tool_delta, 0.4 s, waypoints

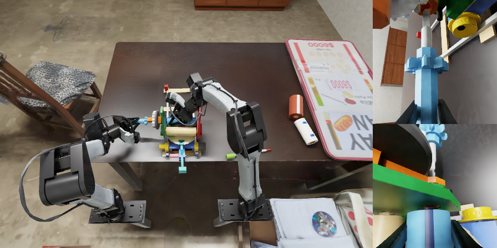R -51 717 445, -75 61 -25, 0 37 93, 36. L -204 728 444, 69 31 65, 2 90 -44, 17. Camera 843, 1 86 51, 100 -2 0

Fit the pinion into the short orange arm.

R501500502498499500464 L505499506500501500483
